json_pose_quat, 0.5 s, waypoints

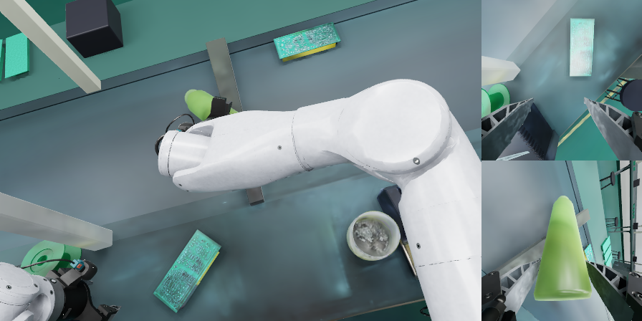R 543 23 160, 64 -20 -74, 65 -38 66, 65. L 231 344 162, 6 -6 -100, -73 -68 0, 81. Camera 141 -47 857, 39 8 -92, -21 -96 -17
{"right": {"position": [0.543, 0.023, 0.160], "rotation": [0.268, 0.795, 0.489, 0.236], "gripper": 0.065}, "left": {"position": [0.231, 0.344, 0.162], "rotation": [0.017, 0.917, -0.398, 0.039], "gripper": 0.081}}

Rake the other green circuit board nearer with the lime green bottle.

{"right": {"position": [0.589, -0.025, 0.230], "rotation": [0.349, 0.710, 0.574, 0.213], "gripper": 0.024}, "left": {"rotation": [0.017, 0.917, -0.397, 0.039], "gripper": 0.083}}
